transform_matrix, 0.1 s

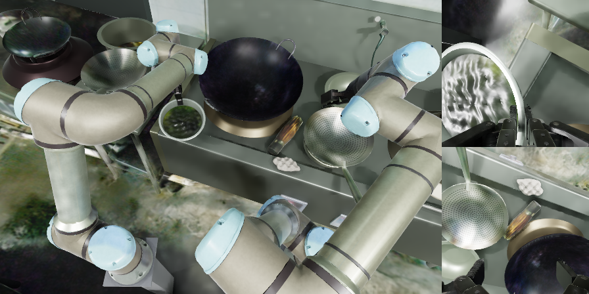R 378 -364 410, 47 2 -88, -1 100 2, 88. L 610 170 175, -20 -5 -98, 97 15 -20, 11. Camera -179 7 988, 56 -1 -83, 0 -100 2
right matrix: -0.881 -0.007 0.473 0.378 0.001 1.000 0.017 -0.364 -0.473 0.015 -0.881 0.410; gripper: 0.088
left matrix: -0.161 0.967 -0.196 0.610 0.987 0.153 -0.055 0.170 -0.023 -0.202 -0.979 0.175; gripper: 0.011

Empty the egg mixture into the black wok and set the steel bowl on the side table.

left matrix: -0.158 0.978 -0.140 0.635 0.987 0.154 -0.037 0.149 -0.015 -0.144 -0.990 0.238; gripper: 0.000
